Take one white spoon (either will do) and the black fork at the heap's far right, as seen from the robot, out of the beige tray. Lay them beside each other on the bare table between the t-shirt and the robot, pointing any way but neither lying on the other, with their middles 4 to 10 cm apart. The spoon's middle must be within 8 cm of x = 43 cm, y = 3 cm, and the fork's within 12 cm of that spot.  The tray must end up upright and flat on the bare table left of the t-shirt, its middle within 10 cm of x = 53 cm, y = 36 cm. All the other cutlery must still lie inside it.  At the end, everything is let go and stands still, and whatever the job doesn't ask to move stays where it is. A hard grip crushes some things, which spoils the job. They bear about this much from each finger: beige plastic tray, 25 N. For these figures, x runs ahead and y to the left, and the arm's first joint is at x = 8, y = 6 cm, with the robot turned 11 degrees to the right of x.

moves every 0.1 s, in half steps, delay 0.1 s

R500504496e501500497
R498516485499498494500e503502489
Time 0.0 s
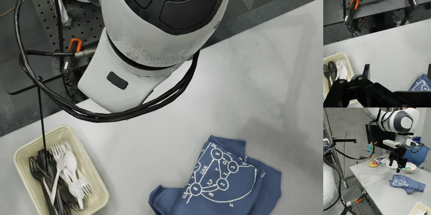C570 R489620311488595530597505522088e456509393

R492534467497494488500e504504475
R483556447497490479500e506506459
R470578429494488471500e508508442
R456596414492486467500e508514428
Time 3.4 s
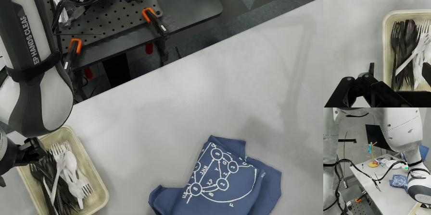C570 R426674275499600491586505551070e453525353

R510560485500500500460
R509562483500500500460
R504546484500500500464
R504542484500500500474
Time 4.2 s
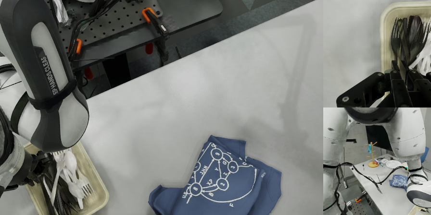C570 R428685273498600492585506552010e454532345

R506524490
R507526489
R506526490
R506528490
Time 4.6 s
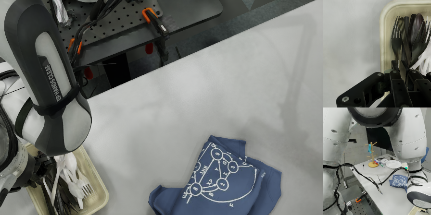C570 R429688272498600492585506552010e454533343

R504524491
R504518491
R503512494
R503508494
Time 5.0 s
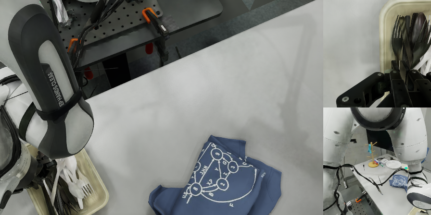C570 R429690272498600492585506552010e454535341

R503506494
R504506495
R504508495
R504508495
R504508495
R504508495
R504508495
R502506496
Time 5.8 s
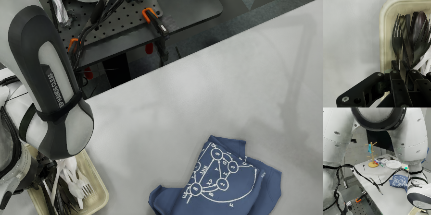C570 R429690272498600491585506552010e453535341

R501504497
hold
hold
hold
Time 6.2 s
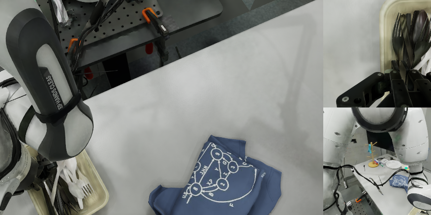C570 R429691271499600491586505552010e453536340

R502504499
R501510502
R501514502
R501516502
R500516500
R500516500
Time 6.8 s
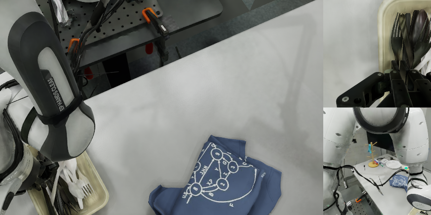C570 R430693271499600491586505552010e452537340

R500516500
R500514500
R500510500
R499506498
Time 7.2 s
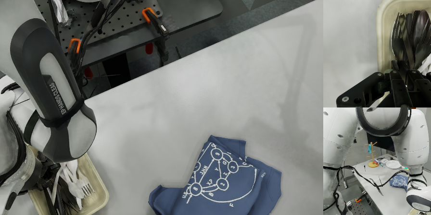C570 R430695272499600491586505551010e452538338

hold
hold
hold
hold
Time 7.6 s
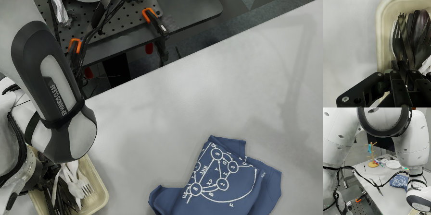C570 R430695271499600491586505552010e452539338

hold
hold
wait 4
R500500500500500500489
R500500500500500500489
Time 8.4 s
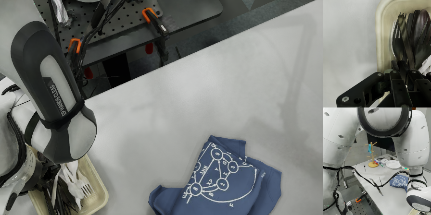C570 R430695271499600491586505552009e452539338

R501500502500500500492
R501500502500500500493
R501500502500500500493
R501500502500500500493
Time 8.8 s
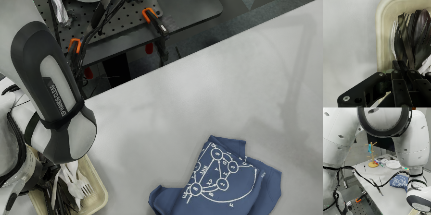C570 R430695271499600491585505552007e451539338

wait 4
R501490502490500494493
R502478503480500486493
R503468505474500483493
R502458508473500481495
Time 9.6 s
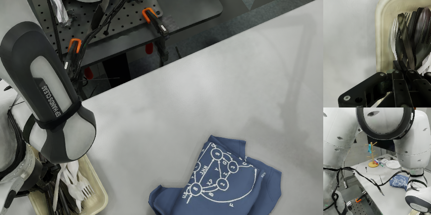C570 R430695270502599485586506551005e446539339

R511450496477498485495
R522446482482498490495
R535442477489498493495
R544440476492496495495
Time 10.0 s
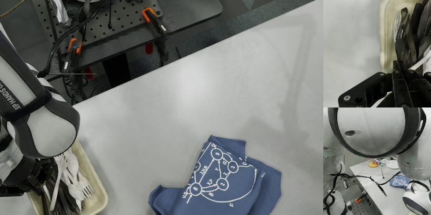C570 R431690267510596473587505549004e432537343

R545434494504496502495
R535436505509498507495
R536426518520500511495
R534430519519502509495
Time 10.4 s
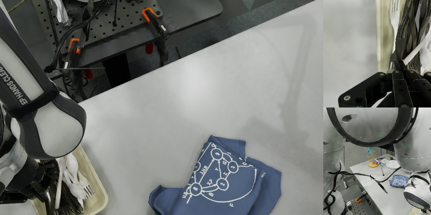C570 R435684264510596473585506552004e437534345

R527442519515502505495
R517460520508504502495
R502478527507504500495
R494488529507504500495
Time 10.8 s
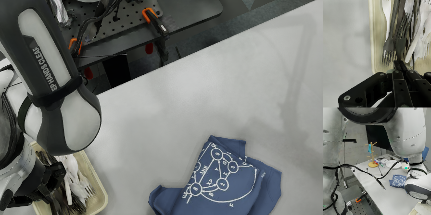C570 R439678263507597476585507552004e448529348

R497490527507502500495
R503488521507502500496
R507486519507502500496
R507486519507502500496
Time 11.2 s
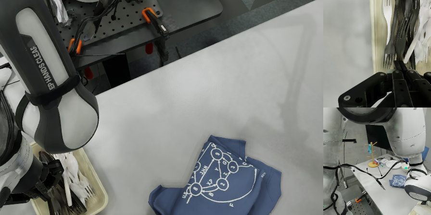C570 R438678264506597477585507552004e448529348

R508486518506502499496
R508484518506502499496
R507484517506502499496
R507484517506502499496
R507484517506502499496
R507484517506502499496
R507484517506502499496
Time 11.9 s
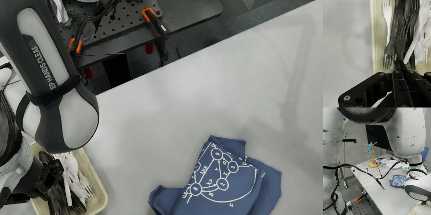C570 R438678264506597478585506552004e448529348

R506484515
R505488513
R503492510
R501498506
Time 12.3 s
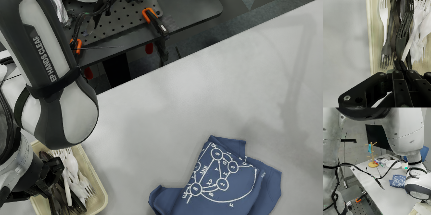C570 R439676266507598480586505551004e449527350

R499502503
R498504501
R497504499
R497504499
R499504498
R499504498
R499504498
R499504498
R499504498
R499504498
R523504519509494499496
R546506538520488498496
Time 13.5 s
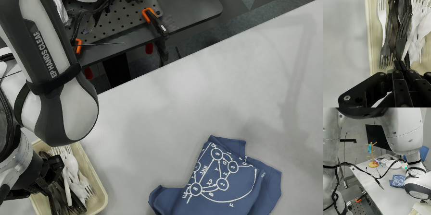C570 R439676267507598480586504551004e450527350

R561504548524486497496
R571496553526484496496
R574492559526484496496
R568490557525484495496
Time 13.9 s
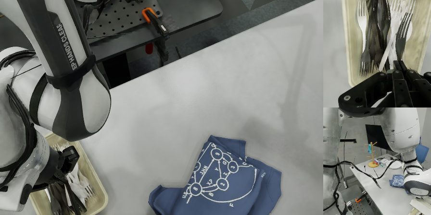C570 R448678274509599494581496558004e453526351

R568492560526484496496
R567494563527484495496
R560496555526484496496
R563498556525484495496
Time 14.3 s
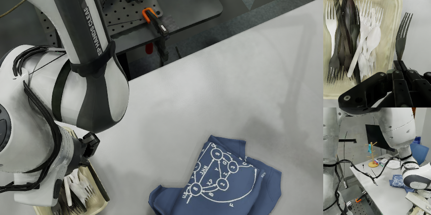C570 R458678284511599509576485563004e456525353

R565502555523486496496
R562502547521488497496
R567508547512492497496
R571516549506494499496
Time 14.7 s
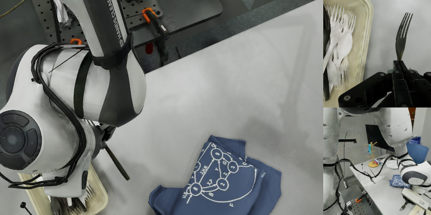C570 R467679293512597522571476566004e459525353

R575522556
R558518543
R556522544
R559526544495504496496
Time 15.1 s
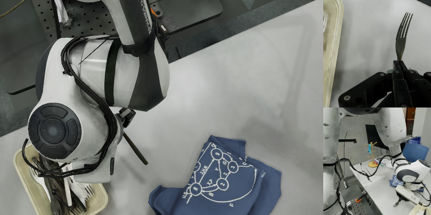C570 R475682302510596527569474567004e462525354

R564530550495504496496
R564538550495504496496
R558542543494504497496
R549544532494504497496
